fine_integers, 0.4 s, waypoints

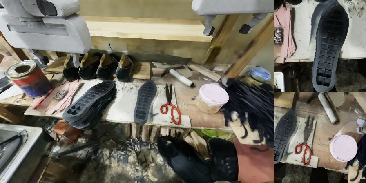R 334 -224 329, 2 -1 -100, 4 -100 1, 78. L 326 206 256, -8 2 -100, -20 -98 0, 78. Camera 39 7 437, 68 -3 -74, -4 -100 0
33360,-22404,32851,31313,566,311,7800,32580,20621,25610,-31137,3130,1257,7785

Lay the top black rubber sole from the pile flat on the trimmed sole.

33359,-22404,32851,31313,566,311,7800,31939,19511,19882,-30802,4995,2541,7785
